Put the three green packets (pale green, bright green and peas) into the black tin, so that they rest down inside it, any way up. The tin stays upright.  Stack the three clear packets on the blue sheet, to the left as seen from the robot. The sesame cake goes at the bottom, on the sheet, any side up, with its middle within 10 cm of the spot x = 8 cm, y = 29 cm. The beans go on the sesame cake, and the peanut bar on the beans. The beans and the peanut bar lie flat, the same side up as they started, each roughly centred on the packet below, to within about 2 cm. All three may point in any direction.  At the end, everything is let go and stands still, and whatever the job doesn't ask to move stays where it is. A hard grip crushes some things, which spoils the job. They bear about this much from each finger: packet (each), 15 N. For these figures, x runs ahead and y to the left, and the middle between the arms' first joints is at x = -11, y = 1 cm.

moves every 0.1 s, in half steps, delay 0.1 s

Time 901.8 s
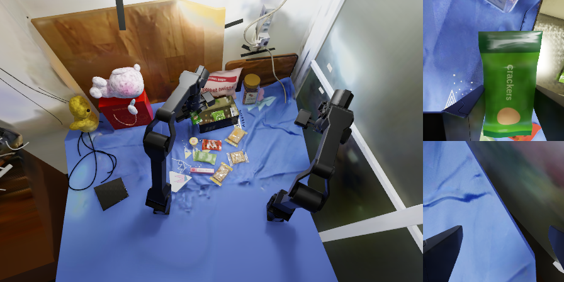C562 R605694365519589541588503452069 L481713397492599514587500549035

L572500563508528505500
L568504551508526505500
L553504537506520505500
L534504523504512504500
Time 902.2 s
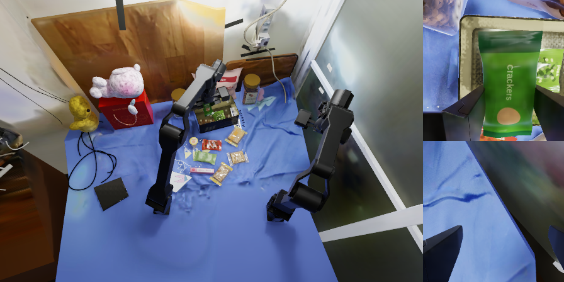C562 R605694365519589541588503452069 L495714409492598521595501532035

L515502509
hold
hold
hold
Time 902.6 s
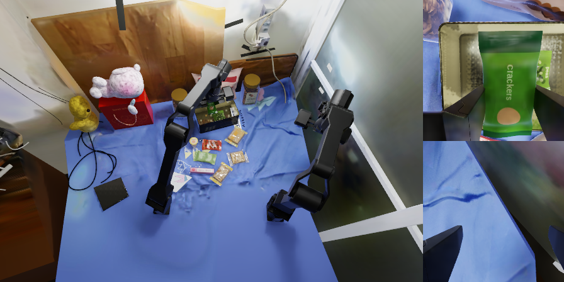C562 R605694365519589541588503452069 L498714411492597522596502528036

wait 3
L502526502498500500500
L506588501492500499500
L507638495486500501500
L503622490486502499500
L503558492492500499500
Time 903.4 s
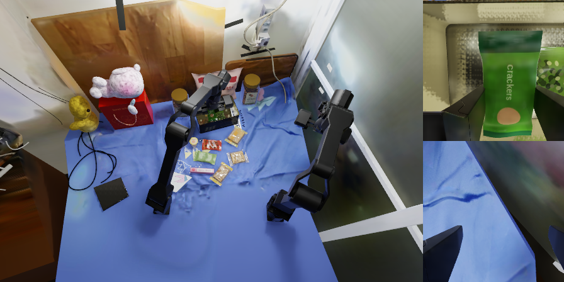C562 R605694365519589541588503452069 L499732410491598516596504528036

L502510500
hold
hold
hold
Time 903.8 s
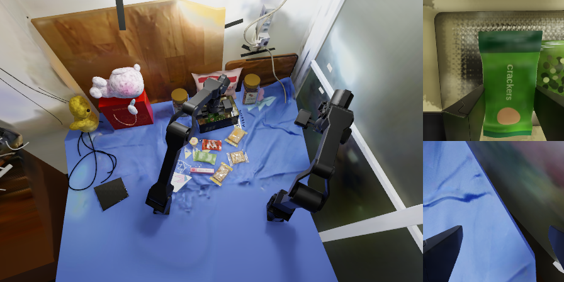C562 R605694365519589541588503452069 L499736409492599514596504528036

hold
L498500500500500500525
L498500500500502500525
L498500500500500500513
hold
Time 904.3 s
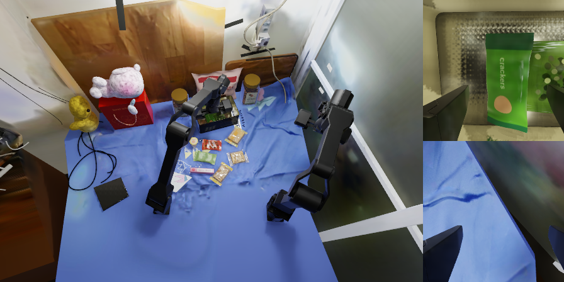C562 R605694365519589541588503452069 L498737409492599514596504528062

hold
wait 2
L500476498
L500450498
L497432468500486498500
